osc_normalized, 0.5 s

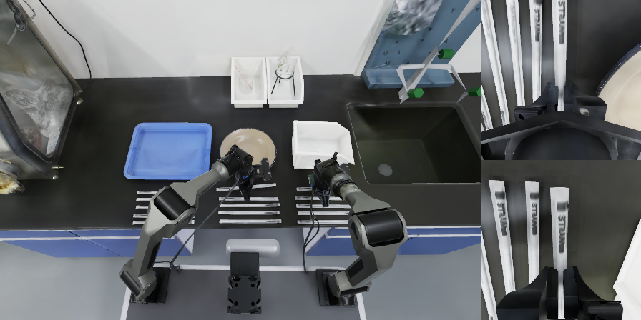R 325 -276 47, 18 -15 -97, 98 8 17, 4. L 331 -13 38, 3 -11 -99, 99 11 2, 6. Camera -82 -7 970, 49 2 -87, 1 -100 -1

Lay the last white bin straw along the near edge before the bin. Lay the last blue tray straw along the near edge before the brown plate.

[0.004, 0.000, -0.083, 0.017, -0.005, -0.109, 1.00, -0.003, -0.004, -0.085, 0.002, 0.017, -0.118, 1.00]
